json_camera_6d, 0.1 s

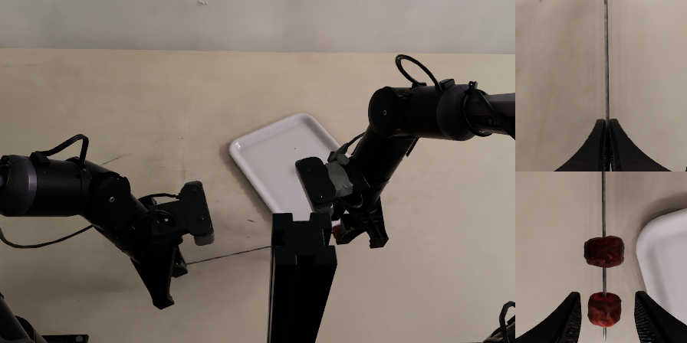R 124 83 710, -20 68 70, -25 -73 64, 36. L -116 141 681, 29 54 79, 26 75 -61, 1. Camera 687, 0 -62 -78
{"right": {"position": [0.124, 0.083, 0.710], "rotation": [-0.948, 0.049, -0.316, -0.251, -0.728, 0.638], "gripper": 0.036}, "left": {"position": [-0.116, 0.141, 0.681], "rotation": [0.920, -0.384, -0.076, 0.264, 0.751, -0.606], "gripper": 0.001}}

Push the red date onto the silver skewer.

{"right": {"position": [0.151, 0.058, 0.684], "rotation": [-0.978, 0.005, -0.209, -0.134, -0.785, 0.606], "gripper": 0.036}, "left": {"position": [-0.115, 0.139, 0.682], "rotation": [0.919, -0.386, -0.076, 0.266, 0.751, -0.604], "gripper": 0.000}}
